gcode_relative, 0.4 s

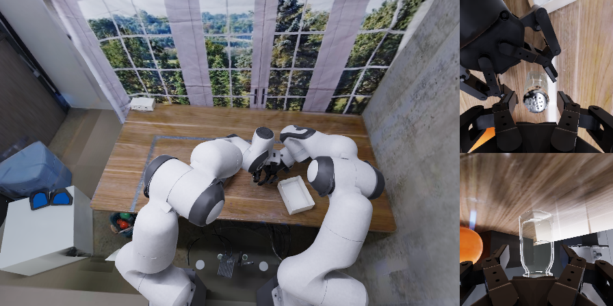R 500 -89 55, -44 76 -47, -87 -49 2, 65. L 491 -83 101, -1 0 -100, -100 6 1, 54. Camera -91 20 1156, 55 3 -83, 6 -100 1

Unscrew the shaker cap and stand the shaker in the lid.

T1 G91 G1 X0.2 Y0.8 Z0.2 A0.0 B-0.2 C0.1 S65.6
T2 G91 G1 X-0.2 Y0.0 Z0.1 A0.0 B-0.1 C0.0 S54.4
